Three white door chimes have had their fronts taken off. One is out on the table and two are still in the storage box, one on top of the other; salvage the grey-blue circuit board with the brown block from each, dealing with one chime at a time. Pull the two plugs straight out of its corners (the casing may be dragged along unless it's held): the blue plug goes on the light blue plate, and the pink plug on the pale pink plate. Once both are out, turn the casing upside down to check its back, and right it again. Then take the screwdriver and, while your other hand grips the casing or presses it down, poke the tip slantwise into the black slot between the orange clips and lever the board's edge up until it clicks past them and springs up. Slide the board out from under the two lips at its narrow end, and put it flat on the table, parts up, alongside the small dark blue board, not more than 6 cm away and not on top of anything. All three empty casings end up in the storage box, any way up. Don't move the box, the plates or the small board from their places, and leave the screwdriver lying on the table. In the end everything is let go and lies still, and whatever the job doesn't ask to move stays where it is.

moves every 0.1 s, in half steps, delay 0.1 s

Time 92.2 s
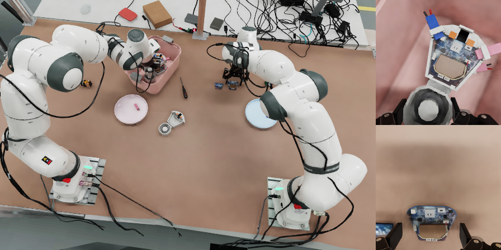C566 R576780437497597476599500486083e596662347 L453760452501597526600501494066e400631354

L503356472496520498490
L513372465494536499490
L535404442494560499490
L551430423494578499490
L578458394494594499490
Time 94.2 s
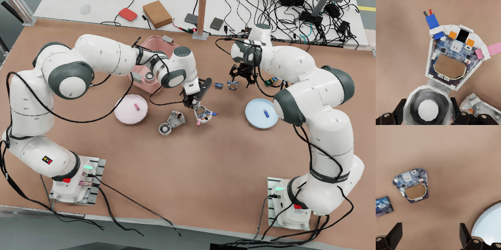C566 R581762422491598481585497447083e599638330 L518761393518598490446501416066e412638354

R446482290503630506460 L563564504494532497490
R429488306502628504460 L545538510496522496490
R441488361502594504461 L529508513498514498490
R427492384500588504478 L521498514498510498490
R448490435500566504493 L517488512498508498490e499516512
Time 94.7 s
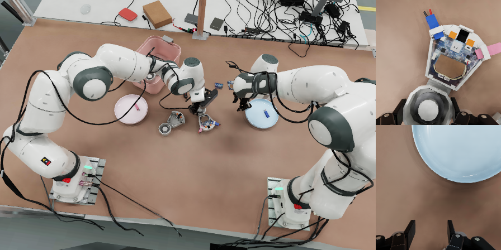C566 R572761388483598494528499404047e607619307 L526776391517597485434500425066e420653361

R438496442502574502500 L515494511498508498490
R448496459502560502500 L515494509498506498490
R431504450502566500500 L517496506496506498490
R414510444502572498500 L517498506496504498490
R417508452502564498500 L519496506496504496490
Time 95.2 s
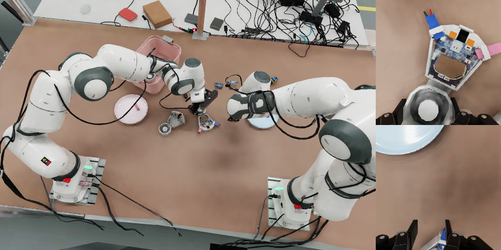C566 R561763375484599501488499401043e608616300 L526778392517598486433501426066e420654361

R428510465502552500500 L517498506496504496490
R457506488502532500500 L517498506496504496490
R483504510502520500500 L516498504496504496490
R496502522502514500500 L516498504496504496490
R498502524502510500500 L517498506496504496490
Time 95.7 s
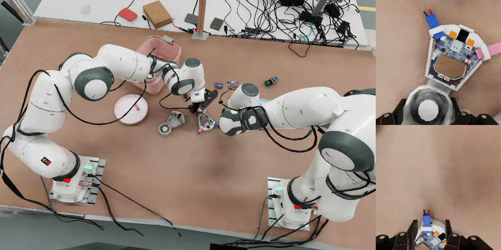C566 R551765366485599504466499406043e605616297 L526778392517598486433501426066e420654361

R498502524502510500500 L516498504496504496490
R498502524502510500500 L517496506496504496490
R496502520502508500500 L516496504496504498490
R494502517 L511494505
R489500511 L506494503
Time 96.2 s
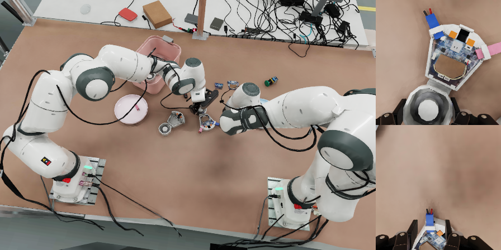C566 R552765368485599506462500407043e605616297 L527778393517597485432500426066e420655362

R489500507 L502492502
R492500503 L500492498
L498494496
L498496496
L496496496
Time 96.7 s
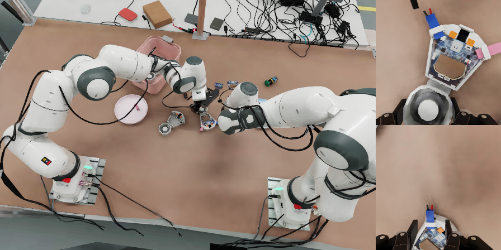C566 R551765370486599507461500408043e603617297 L528778393518597483432500427066e420657363

L496496498
L496496498
R500498496 L496496498
R500498496 L496496498
R500498496 L496496498
R500498496 L496496498
L496498498
L496496498
L496498498
L496498498
L496500498
L496500498
L496502498
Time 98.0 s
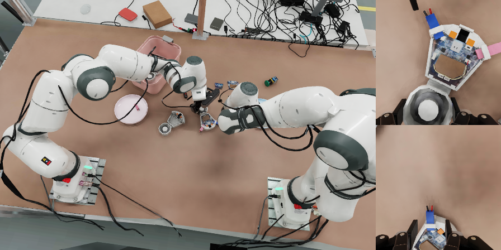C566 R551765370486599506461500408043e603617297 L528777393517597483432500427066e420656362

hold
hold
hold
hold
hold
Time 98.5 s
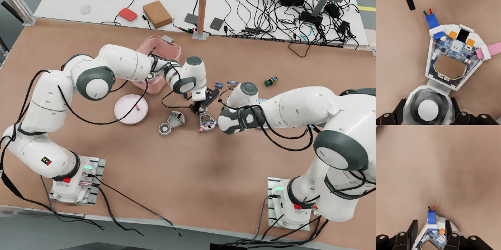C566 R551765370486599506461500408043e603617297 L528777393517597483431499427066e420656362

hold
hold
hold
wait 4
R504506500 L502502500
R504512502500498498500 L502506500
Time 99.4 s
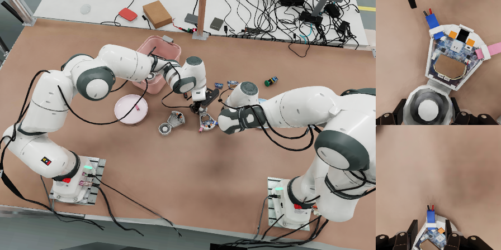C566 R551765369485599506461500408043e603617297 L528777393517597484431500427066e420656362

R504526502 L502508500
R506538503500496498500 L502512498
R507552507 L502510498
R511566513501498494500 L502508498
R510568517503498494500 L504506500
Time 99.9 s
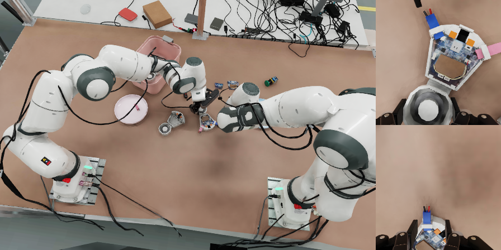C566 R550767368482598503463497407043e602618298 L527778393517597484431500427066e420656362

R506566522505500491500 L504506500
R502556524507500491500 L504506500
R498548524507500493500 L504506500
R498536522505500493500 L504506500
R498528522506500495500 L504506500
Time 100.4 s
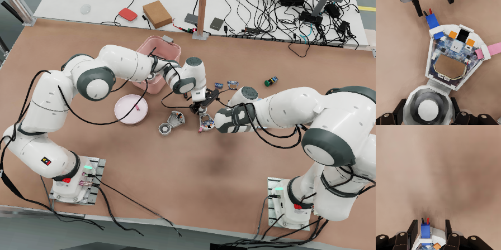C566 R551773367483599503464497407043e598620301 L527778393517597484431500427066e420656362

R500524522506502495500 L504506500
R500522520506502495500 L504506500
R502522520504502496500 L504506500
R502522520503500494500 L504506500
R502522518503500494460 L504506500
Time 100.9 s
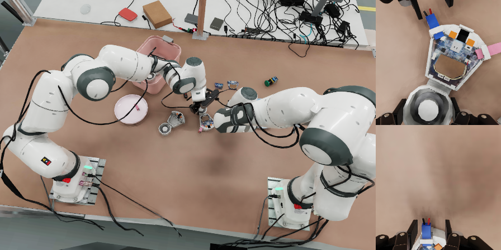C566 R551774368483598504464498407043e596621301 L527778393517597484431500427066e420656362

R501518514504500496460 L504506500
R501512508502500496460 L502506500
R500504502500500498474 L502506500
R500498498500502500487 L502504500
R500498498500502500487
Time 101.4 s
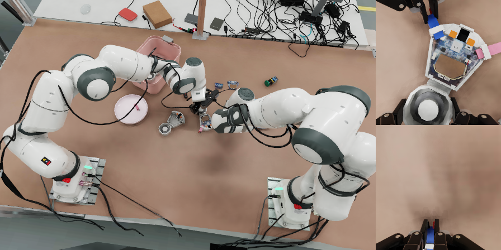C566 R551777370486599506464500407013e593623303 L527779393517597484432500427066e420656362

R502498498500502500487
hold
hold
hold
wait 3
R506498495
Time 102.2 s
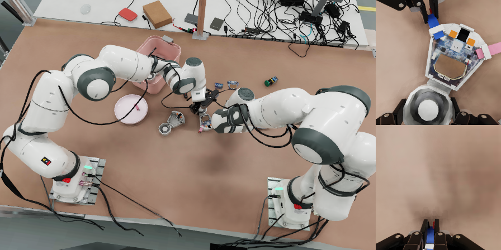C566 R551777370485599506463500407013e593623303 L527779393517597484432500427066e421657362

R510498495
R519498490
R529498487
R542498480
R556498475
R563498470
R567498466 L494500499
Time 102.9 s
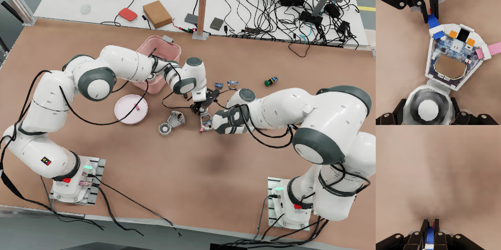C566 R553777371486599507463501407013e594623303 L529779393518597484432500426066e421657362

R565498466 L488500501
R561498468 L480500504
R555498471 L475500508503504506490
R550498473 L469500511503504506490
R548498475 L467500511503504506490
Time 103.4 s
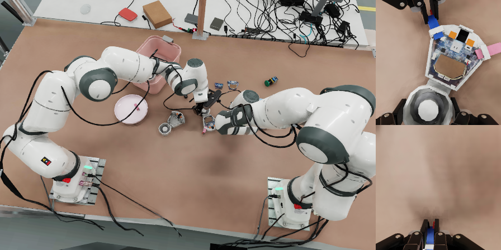C566 R556777369486599507463501407013e595622303 L532779391520596483433501426066e421659363

R546498476 L467500511503504506490
R542498478 L467500511503504506490
R538498478 L467500511503504506490
R532496481 L467500511503504506490
R525496484 L467500511503504506490
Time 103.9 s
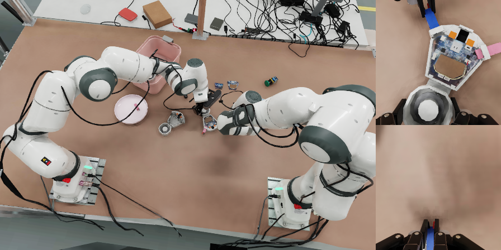C566 R560777368486599507462501407013e597621303 L532779391520596483433501426066e421659363

R511494487 L467500511503504506490
R491490495 L469500509503504506490
R478486502 L469500507503504506490
R476486504 L471500507503506506490
R484492503 L471500507503506506490
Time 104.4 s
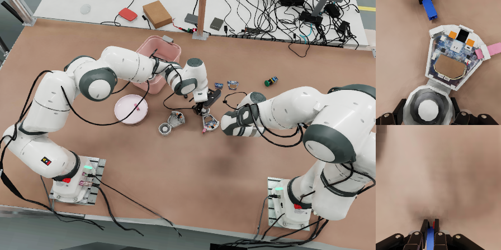C566 R564777366486599505463500407013e599620302 L532779392520596483433501426066e421659363

R490498503 L471500507503506506490
R494502503 L471500507503506506490
R496504502 L471500507503504506490
R498504502 L471500507503504506490
R498504502 L471500507503504506490
R498504504 L471500507503504506490
R500504504 L471500507503504506490
R500504504 L471500507503504506490
R500504504 L471500507503504506490
R500504504 L471500507503504506490
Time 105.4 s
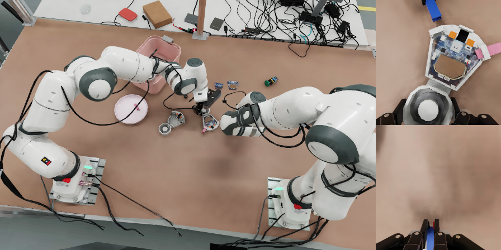C566 R562776366485599506464500407013e600620302 L532779392520596483433501426066e421659363

R502506504 L471500507503504506490
R502506502 L471500507503504506490
R502506502 L471500507503504506490
R500506502 L471500507503504506490
R500504500 L471500507503504506490
L471500507503504506490
L471500507503504506490
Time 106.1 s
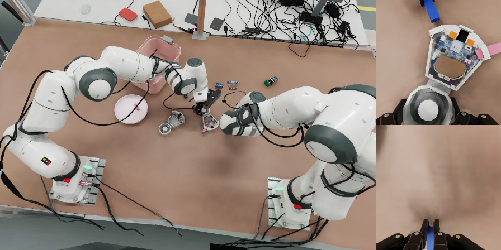C566 R562777366485599506464500407013e599620302 L532779392520596483433501426066e421659363

L471500507503504506490
L471500507503504506490
L471500507503504506490
R502488502500498500490 L471500507503504506520
R504478502 L471500507503504506520
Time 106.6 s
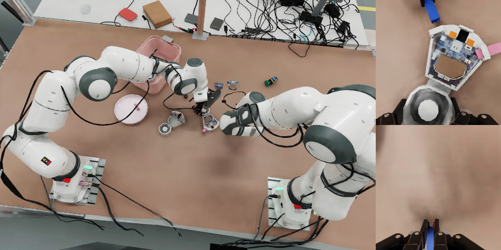C566 R562777366486599506463500407013e599620302 L532779392520596483433501426066e421659363

R511464515500480500490 L471500507503504506520
R519450526498466502490 L474498506503504506513
R531444547498440504490 L484480502502506502500
R540440565499418506490 L492462499502506502500
R554450579499398506490 L497438492509512505500
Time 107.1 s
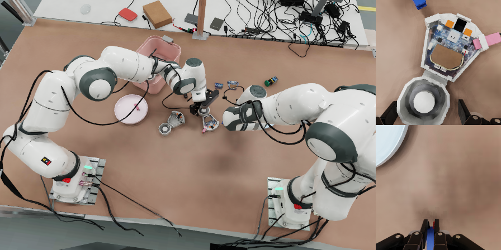C566 R564774370488599504476501403013e601619302 L528781393518597483433499426086e421659363

R564462586498386504490 L501418488515520511500
R572476582498378504490 L513414469526542516500
R577486575500374502490 L525414449532562519500
R584500560502372500490 L541434420536586519500
R587508550502372498490 L549454403538602515500
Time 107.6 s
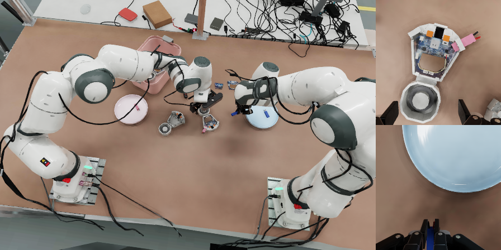C566 R578767386485599492551500414013e608619309 L528770389507599491417500444086e422653358

R592512534500372498490 L538472392535614509500
R599510525500372498490 L522482387531620505500
R606510512500374498490 L490484396524612502460
R609508502500378498490 L469482408522604498460
R598512491500392500490 L460478434516580497460
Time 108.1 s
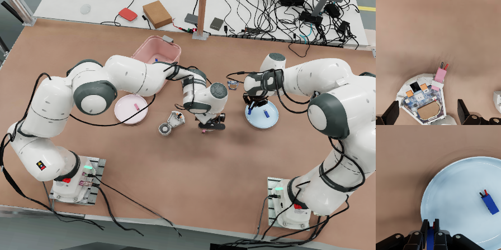C566 R594768392495599485595500469013e610621315 L535767370500600508400500506084e428649348

R587518484498406500490 L455476450512560495476
R564528480498430500490 L467474473508536495491
R544538480500450500490 L479476486506520495500
R525542486502468500490 L491480495504510496500
R513542491504480500490 L499482494502506496500
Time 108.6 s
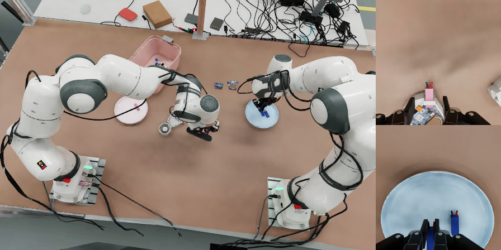C566 R610772390504599483597500523013e613622318 L529767361505599513409498542044e423641345

R507536493502486500490 L503484494501506494500
R506528495502490500490 L505484493501504494500
R506520497502492502490 L502484496
R504512500502492502490 L498488498
R502506500502492504490 L498492498
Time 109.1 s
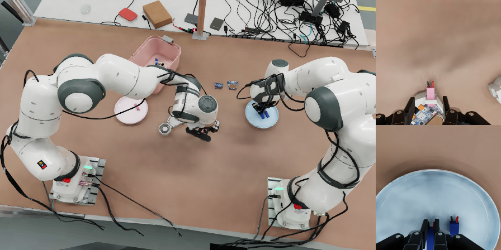C566 R611778389506598483596499527013e611624321 L529765360507599514410500544044e422640345

R502504502502494504490
R502502502504494504490
R502502502504494504490
R500502500502494504490 L502502502
R502502496502494504490 L504502502
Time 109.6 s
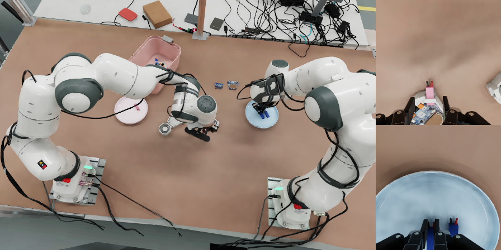C566 R611778390506599484596499528013e612625321 L529764360507599514411500545044e422639344

R501502494500496502515 L504502502
R501500494500498502515 L504502500
R500498496500500500515 L504502500
R498496498500500500506 L504502500
R498496498 L504502500
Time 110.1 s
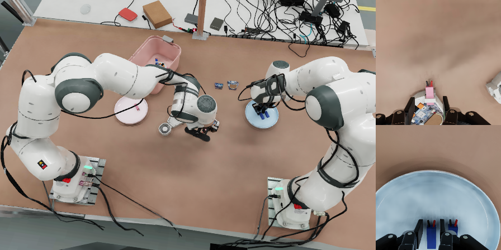C566 R611779390505599485595500530028e612625322 L529764360507599514411500545044e421639344

R498496498 L504502500
R498496498 L504502500
R500496498 L504502500
R500496498 L504502500
R500496498 L504502500
R500496498 L504502500
R500496498 L504502500
R500496498 L504502500
R498484498 L504502500
R498474498 L504502500
R490456497502490500500 L504502500
R484440496504482502500 L504502500
R461434496506460503500 L504502500
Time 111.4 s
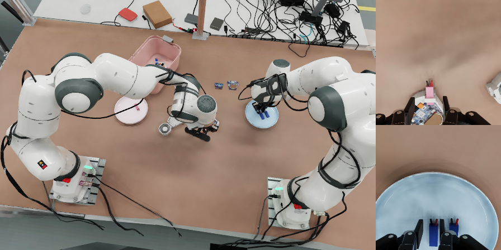C566 R610776390505599486594500533027e614623320 L529764360507599514410500544044e421639344

R443434493509442507500 L502502500
R419450494511418513500
R401468495513402515500
R391486498516390519500
R390500502514386521500
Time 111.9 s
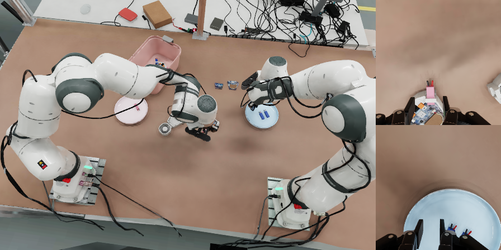C566 R598766391502600494576502565027e617618311 L529765360507599514410501544044e422639345

R388506503510386523500
R390506508508386525500
R391508514504386526500
R385508521500386526500
R380512525494386527500
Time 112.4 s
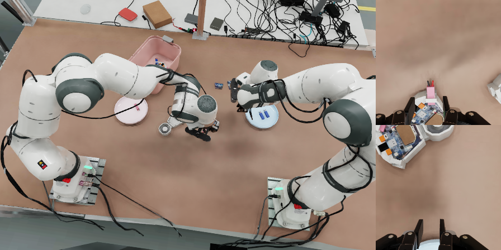C566 R575763388488599499501502600027e615618311 L529765360508599514410501544044e422639344

R374520526489386527500
R368526527482386526540
R366530529478386524540
R362532529474386523540
R364532531474386521540
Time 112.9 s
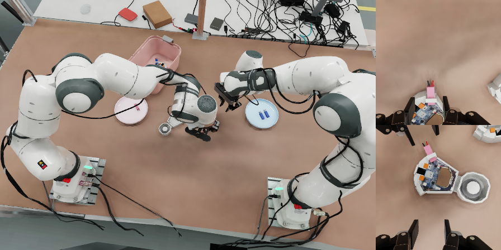C566 R554761388481596480432502573047e612624319 L529765360508599514410501544044e422639344

R378534532473396517534
R391536532475408514522
R415536532479430510509
R435536530483448508500
R458532524488468503500
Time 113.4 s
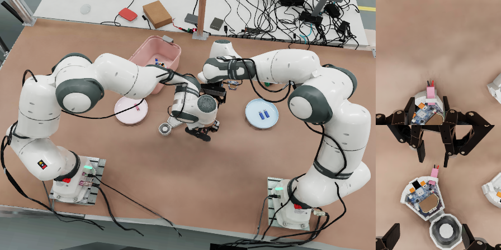C566 R536761388491591460403501523088e604637333 L529765360508599514410501544044e422639344

R476528520492482503500
R485524515494492501500
R493522511494496501500
R495520509494496501500
R495522509494496501500
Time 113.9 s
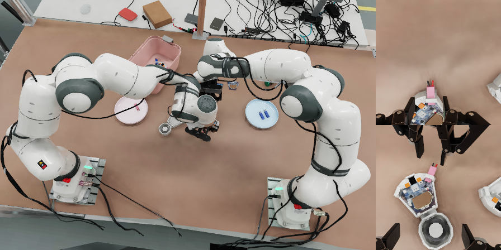C566 R532763390495590457401500511088e601644338 L529765360508599514410501544044e422639344

R493522511
R491518511
R493510509
R494502505
R498494502
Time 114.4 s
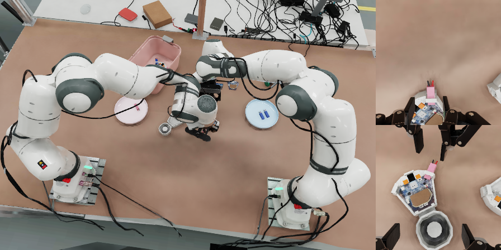C566 R531766392496589454400500510088e600648340 L529765360508599514410501544044e422639344

R502490500
R504492498
R504494496
R506496495
R503496494
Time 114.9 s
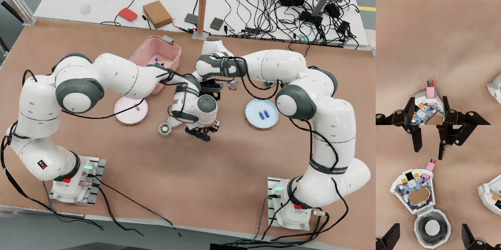C566 R530766392495589454400500510088e600648341 L529765360507599514410500544044e422639344

R505496493
R505496493
R506496495
R506498495
R506498495
R506500495
R504500498
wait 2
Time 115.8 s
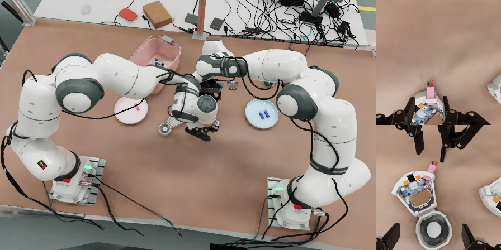C566 R531765391496589454400500509088e600647340 L529765360507599514410500544044e422639344

R498502502
R498504502
R498502502
R496510504 L500506500
R496516504 L500512500
R496532502 L500524498
R496546502 L498536496
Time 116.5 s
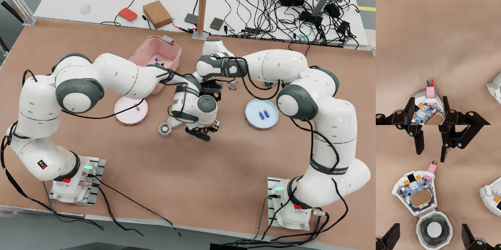C566 R531766391496589454400500510088e600647340 L529765360507599514410500544044e422639345

R496562504 L498552496
R495572507 L499564494
R493572507 L503562492
R491566509 L509558491
R491552509 L511544493
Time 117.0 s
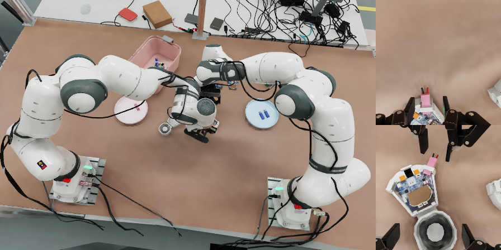C566 R532774390496589455401500510088e600650342 L527771360506599515411498545044e423642345

R491538511 L514534495
R489526513 L516524497500496496500
R489518513 L516516498500496496500
R489516513 L516514498500496496500
R489514513 L516514498500496496500
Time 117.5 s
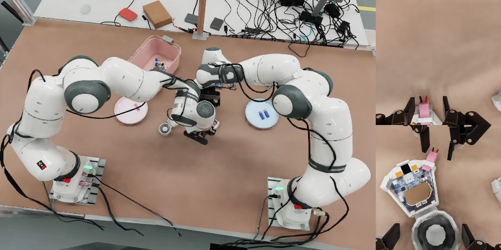C566 R532778390496589454401501511088e599652343 L527775360505599515411498545044e425644346

R489514513 L516514498
R489514513 L516514498
R489514513 L514514497
R491514511 L510512497
R493510507500500500460 L506506499498500498460
R496504502500500498460 L502502502498500498460
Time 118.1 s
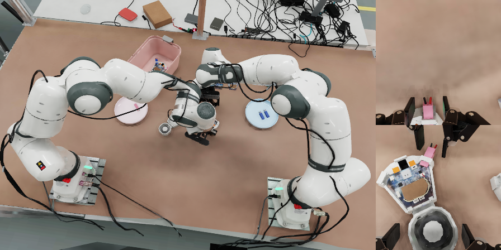C566 R531779392495589455401500510088e599654344 L528776359507599514410500544043e426645346

R498498500500500498460 L500498502500500500460
R500494498500500498460 L498496502500500500474
R502494496500500498460 L498496500500500500486
R502494496500502500460 L498496500500500500486
R504494496500502500460 L498496500500500500486
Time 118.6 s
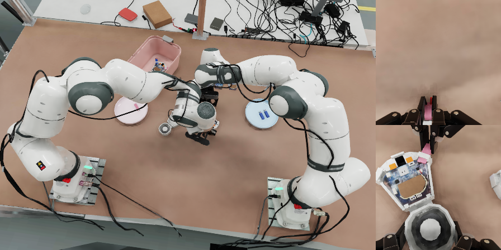C566 R530780392496589455400500509066e598655344 L529777360507599514410500544014e426645346

R504494496 L498496500
R504494496 L498496500
R504494496 L498496500
R504494496 L498496500
R504494496 L498496500
R504494496 L498496500
R502494496 L496496496
R502494496 L493496491
R502496496 L488496481
R502496496 L483498471
R500496498 L474498460
L467500449
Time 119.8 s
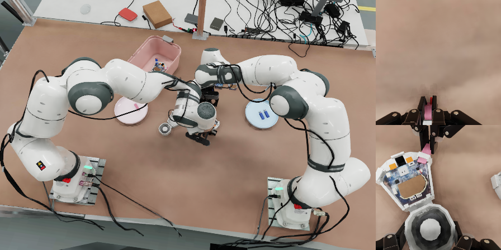C566 R531780391496589455400501510066e598655344 L530776359508599514410501544014e426645346

R496498504 L461500443
R497498508 L456500438
R497500506 L461500449
R496500500 L468498463
R494502497 L474494478
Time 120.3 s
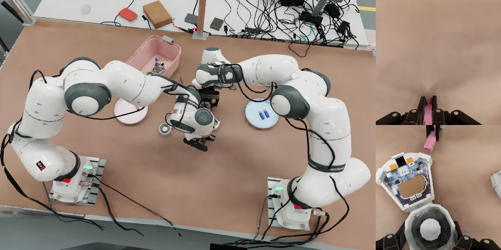C566 R532779392495589456401500511066e598654343 L527777351507599513410501544014e426643344

R493504495 L477494490
R494506497 L479492494
R496506496 L481494494
R498506498 L481494494
R500506498 L481494494
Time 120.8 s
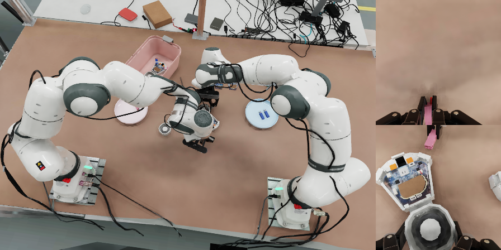C566 R531779392495589455401500511066e598654343 L526777350507599513410501544014e425642344

R500506498 L484494496
R500506500 L488494499
R500506500 L492496501
R500504500 L496498504
L500502504
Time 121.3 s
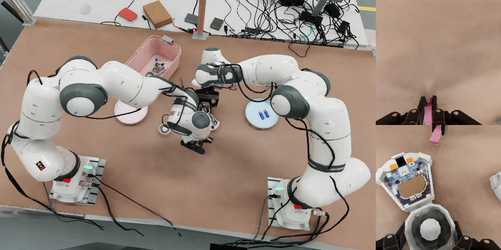C566 R531779392495589455401500511066e598654343 L524776349507599514410500544014e424640343

L502504502
R498500504 L504504500
R498498504 L504504498
R498498504 L504504498
R498498504 L504504498
R498498504 L504504500
R498498504 L504504500
L504504500
L504504500
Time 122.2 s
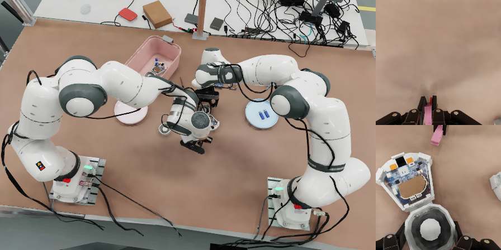C566 R531780392495589455401500510066e598654344 L523776349507599515410500544014e424640342

L504502500
L504502500
L504502500
L504502500
L504502500
L502492500
L498482498
L478464506498494500490
L459448512498488500490
R500488500 L418434528498476500490
R502474500 L375428540498468502490
R516440504501498490490 L336438554498460502490
